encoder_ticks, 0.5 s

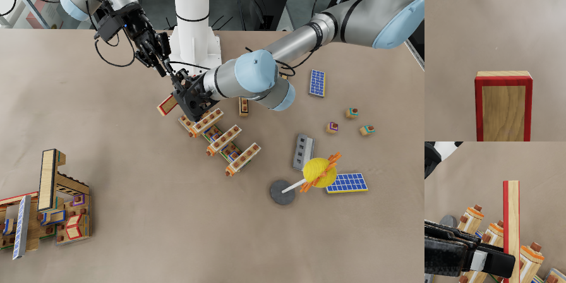R joints 10 -78 125 -56 66 99, 336 -85 241, 53 49 -69, -17 -74 -65, 29. L joints -39 -139 -74 -138 -149 -48, 407 -52 203, -38 -60 -71, -53 -49 69, 31. Camera 800 5 697, -43 7 -90, 6 100 5
2161,1164,3473,1410,2796,3169,29,1607,462,1204,475,350,1502,31

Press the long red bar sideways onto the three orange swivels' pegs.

2156,1238,3358,1451,2792,3170,29,1607,462,1204,476,351,1502,0
